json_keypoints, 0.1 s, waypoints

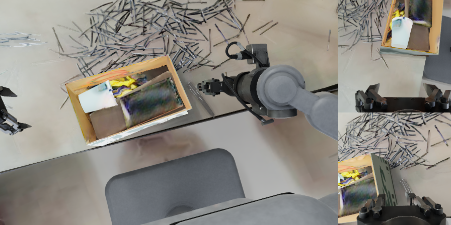R 365 -146 140, 31 38 -87, -6 -91 -41, 39. L 403 310 210, -3 -28 -96, -96 -25 10, 87. Camera 152 7 1199, 16 -4 -99, -25 -97 0
{"right": {"points": [327.5, -191.2, 244.3, 367.0, -119.3, 151.8, 363.5, -172.9, 127.5]}, "left": {"points": [406.4, 343.8, 324.8, 351.1, 296.7, 215.3, 454.0, 322.9, 204.2]}}

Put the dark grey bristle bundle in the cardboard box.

{"right": {"points": [318.6, -180.7, 189.4, 347.8, -117.1, 87.5, 362.9, -173.3, 74.2]}, "left": {"points": [405.7, 343.0, 325.1, 350.1, 295.9, 215.6, 454.1, 322.2, 204.6]}}
